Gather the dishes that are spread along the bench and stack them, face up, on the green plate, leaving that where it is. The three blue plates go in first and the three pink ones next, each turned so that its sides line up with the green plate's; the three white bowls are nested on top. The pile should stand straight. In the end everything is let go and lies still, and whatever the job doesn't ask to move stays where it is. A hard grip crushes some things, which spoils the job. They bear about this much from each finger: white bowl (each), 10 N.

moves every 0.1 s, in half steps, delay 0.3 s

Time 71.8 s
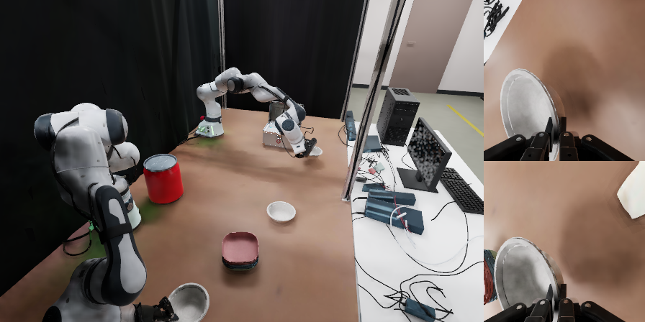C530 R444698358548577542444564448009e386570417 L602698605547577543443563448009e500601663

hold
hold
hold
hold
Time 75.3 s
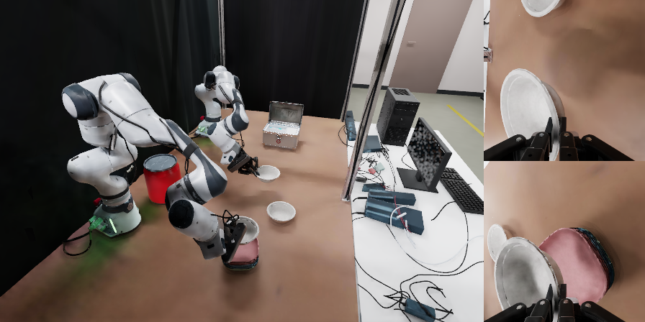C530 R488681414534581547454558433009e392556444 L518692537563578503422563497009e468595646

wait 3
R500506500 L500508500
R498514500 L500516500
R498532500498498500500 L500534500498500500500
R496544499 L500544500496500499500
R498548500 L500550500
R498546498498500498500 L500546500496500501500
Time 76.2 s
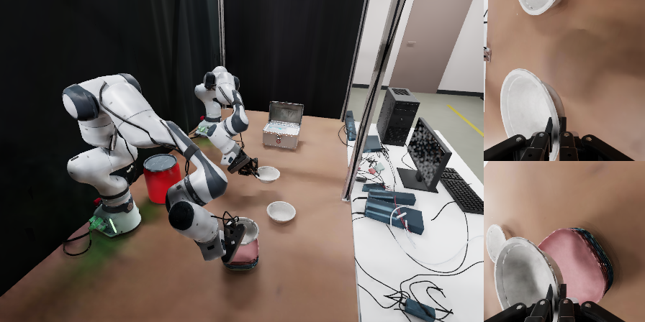C530 R487684414534582547455558432009e393557443 L518696537563578503422563497009e468597645

R500536498 L500536498
R500532500 L500532498
R500524502 L500526500
R502518500 L500520498
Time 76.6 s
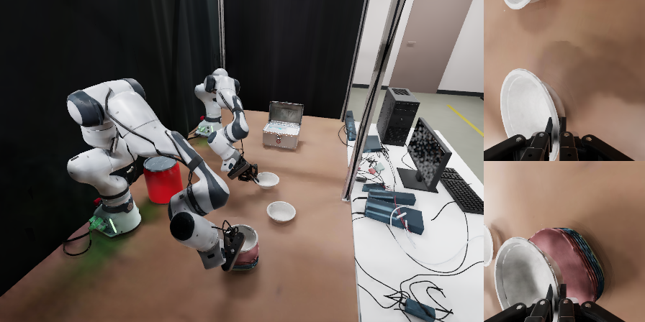C530 R487695414534582546455558432009e397560440 L518706537563578502422563496009e468601644

R500512500 L500512498
R500508498 L500508498
L500504498
hold
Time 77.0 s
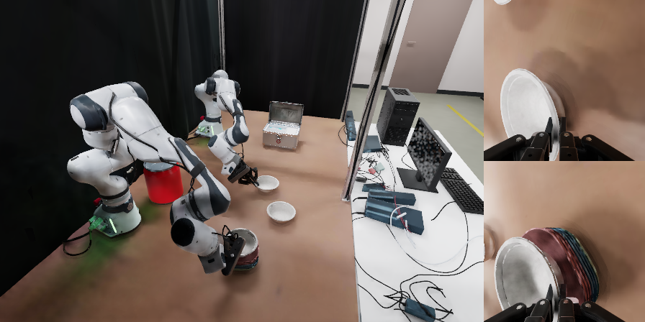C530 R487698414534582546455558432009e398561439 L518710537563578502422563496009e468603643

hold
hold
hold
R500498500500500500506 L498500500500500500505
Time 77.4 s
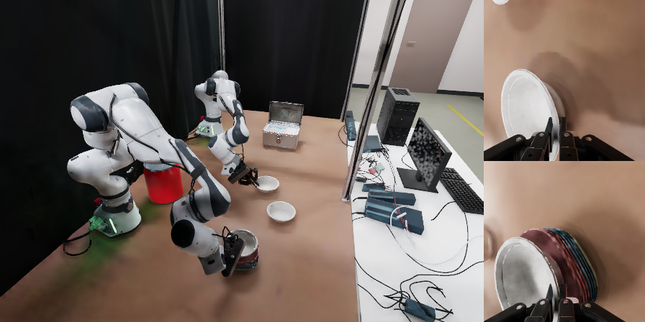C530 R487699414534582546455558432009e399562438 L518710537563578501422563495009e468604643

R500498500500500500506 L498500502500500500505
R500498500500500500505
hold
R495490497 L494490501
R490480490 L486480499
R482462480 L471466500
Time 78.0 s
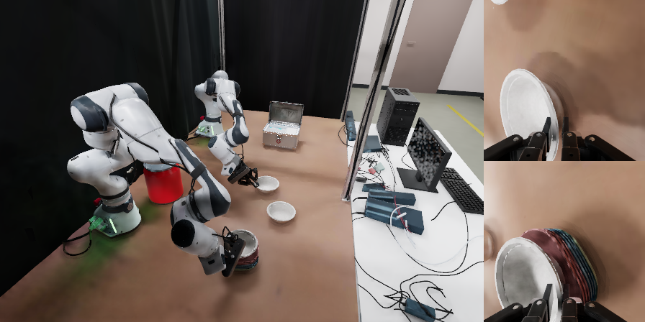C530 R487699414534582546455558432015e398561438 L518710537563578502422563495015e468603643

R477452474 L462456504
R482446481 L470450504
R489446493 L485448505502498502500
R506460512502498502500 L499456514501498504500
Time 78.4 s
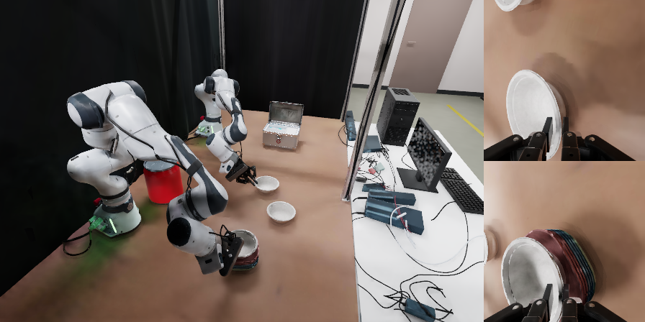C530 R485690410535581546455558432015e395559440 L513702536563577501423563495015e467599644

R517470522 L503460525501498506500
R545486547502496500500 L508452553500494508500
R565490568502494500500 L514444575501492513500
R587500587502494500500 L518434601500492516500
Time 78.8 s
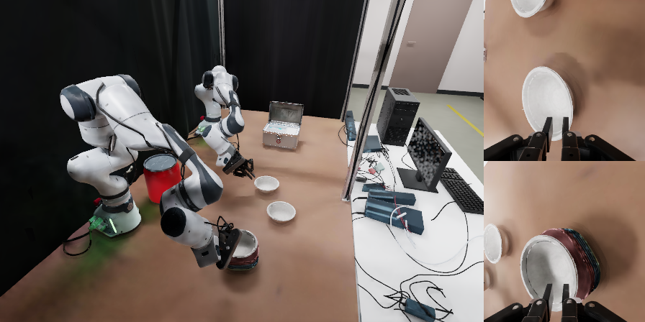C530 R486683411534581547456559432015e392556443 L512694538562578502422562494015e466591648

R596508591502496498500 L520432611500492518500
R598512592504494499500 L521434617500490518500
R594512591504494499500 L519436615500490518500
R595518589504494501500 L514446602498492516500
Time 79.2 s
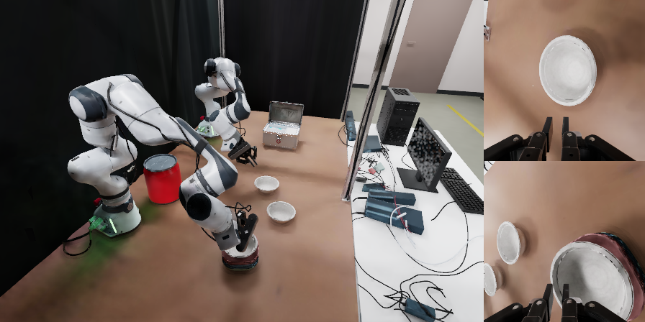C530 R502681429532580550459560431015e398558445 L517680557554584506417554489015e469574661

R594526591504494501500 L512452591497494514500
R584536583 L509464570498496510500
R573542568502496500500 L506470557501498506500
R546550543 L502482535
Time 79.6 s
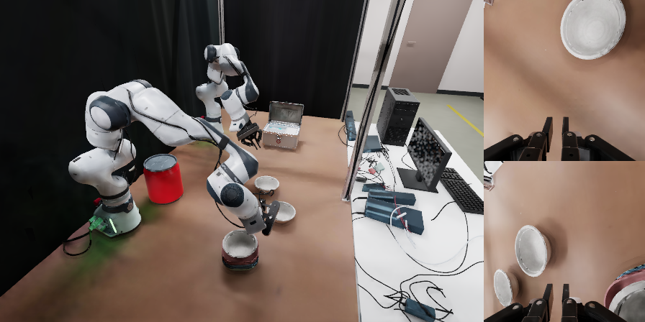C530 R521685449530578555463563431015e408565446 L522668578544589508412545482015e467559678

R531552527 L497490522
R512540511 L498498508
R508524508 L497500503
R503508503
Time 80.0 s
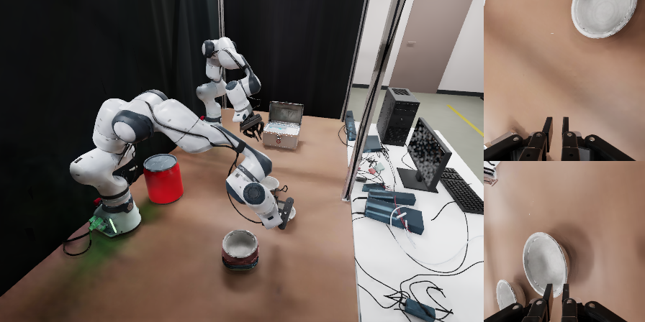C530 R532694460529577556464563431015e418573447 L523663587542590509412543481015e464554686

R502504500
hold
hold
hold
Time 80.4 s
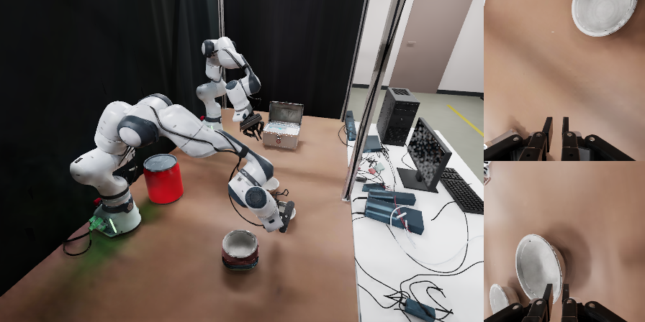C530 R532697461529578556464563431015e420576446 L523663587542590509412543481015e464554687

hold
R503508505500500498507
R506514510500500498507
R512532521500500500505
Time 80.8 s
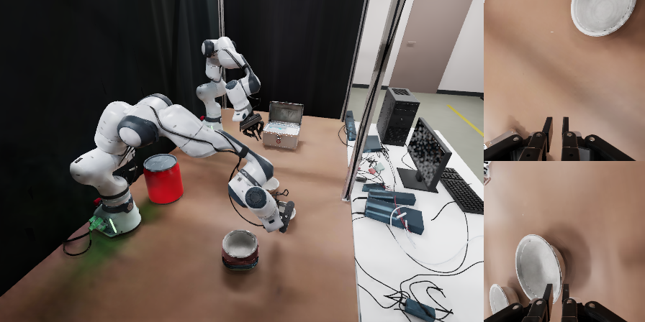C530 R532697461529578556464563431015e420576446 L523663587542590509411543481015e464554687

R516542528
R520544531
R518540529
R514528522
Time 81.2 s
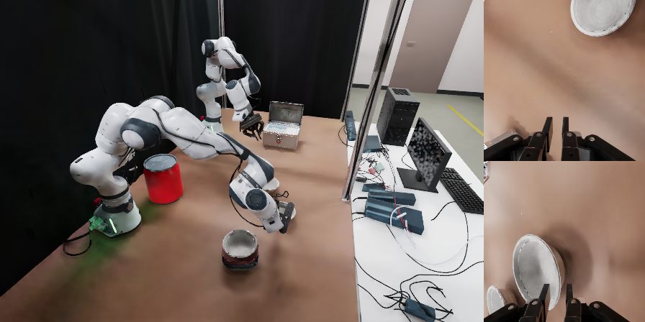C530 R534703465529577556465563431022e423579446 L523663587542591509411543481015e464554687

R513524517
R508516510
R506510508
R502504502
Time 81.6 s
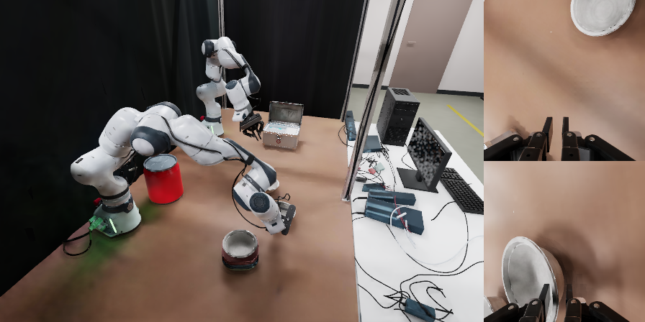C530 R537710470529577556464563431022e427584447 L523663587542590509411543481015e464553687

hold
hold
hold
R500498500502500500487
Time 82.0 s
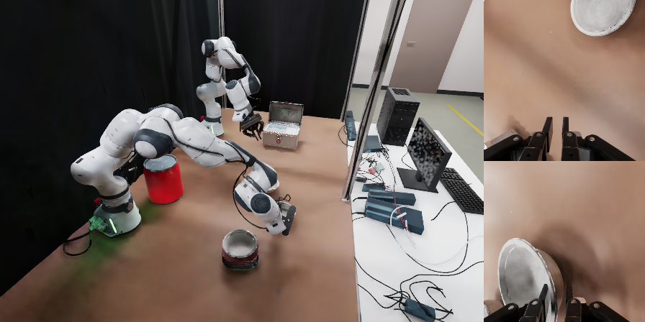C530 R537711471529577556464563431022e428585447 L523663587542590509411543481015e464553687

R500496500502500500487
R498498500500500500489
R498498500
R498500502
hold
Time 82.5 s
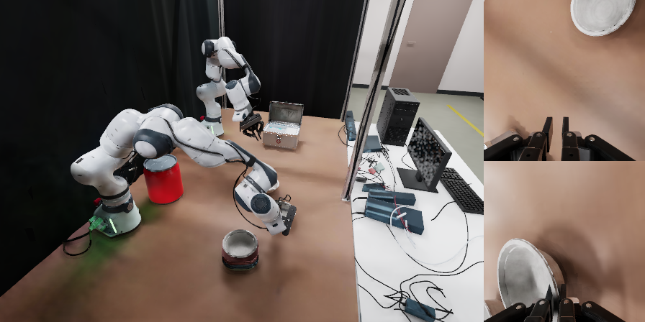C530 R538711471529577557464564432009e428585447 L523663587542590509411543481015e464553687

R498492500
R500484500
R500464500
R498452502
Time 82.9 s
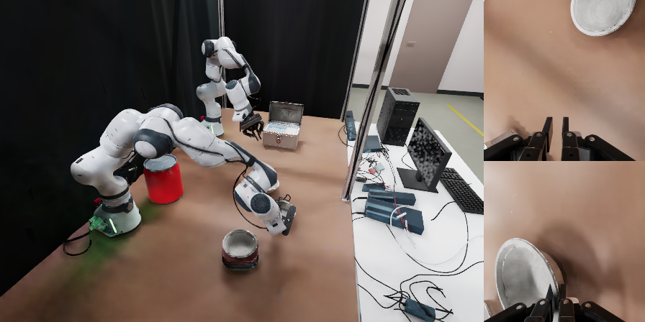C530 R537711471529577556464564431009e427584448 L523663587542590509411543481015e464553687

R496440499
R494438499
R496456499
R496474499
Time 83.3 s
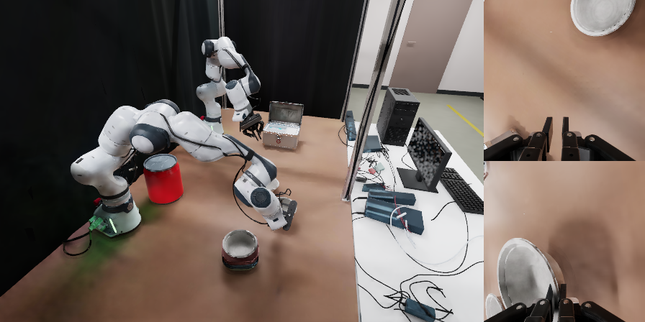C530 R538701471530577556465564432009e425580449 L523663587542590509411543481015e464553687

R498496500
hold
hold
hold
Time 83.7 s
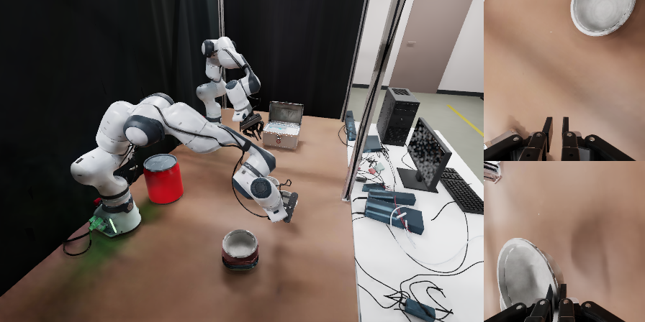C530 R538694471530577556464564432009e422576450 L523663587542590509411543481015e464553687

R492498492
R485494484
R467484464
R456478451
R438468429
R428464420
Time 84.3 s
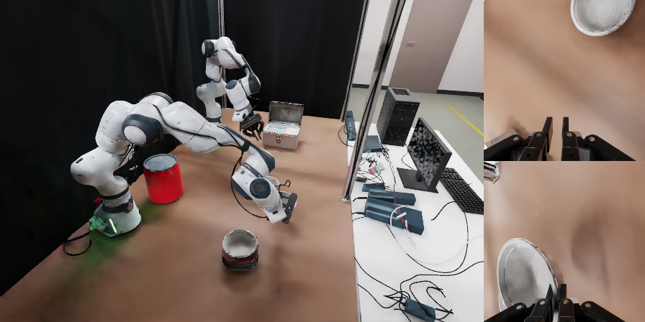C530 R533693466529578556464563431009e418573448 L523663587542590509411543481015e464553687

R417462412498500500500
R416462411
R417462412498498502500
R418462408
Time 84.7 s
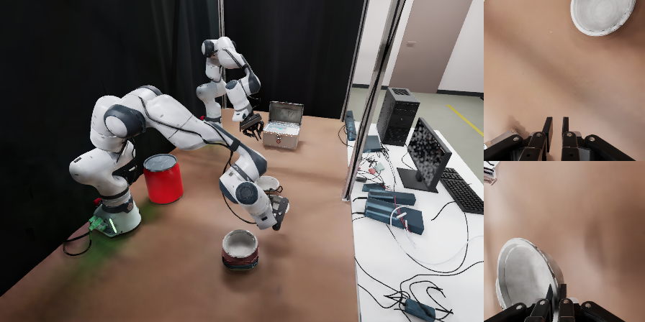C530 R519685448530578555464563431009e408565446 L523663587542590509411543481015e464553687

R420464408498498502500
R419466412
R430472427
R441478435498500500500
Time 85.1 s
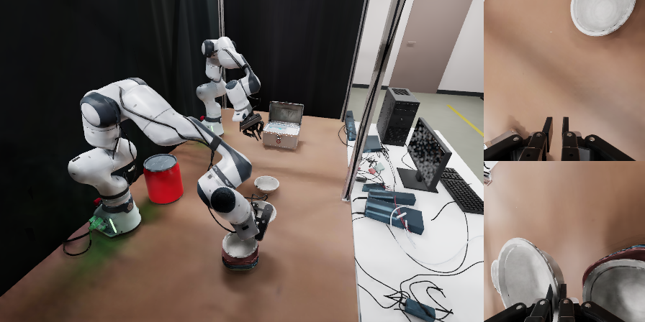C530 R504678431529579554464562430009e399559445 L523663587542590509411543481015e464553687

R458488451
R465492463
R482500481
R490508490
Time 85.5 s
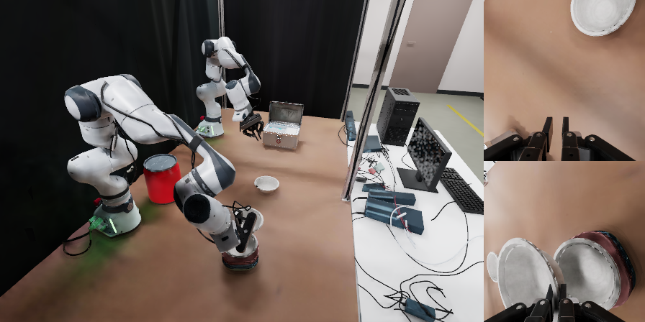C530 R491673416529580553464560429009e393556444 L523663587542590509411543481015e464553687

R500508500
R502506500
hold
hold
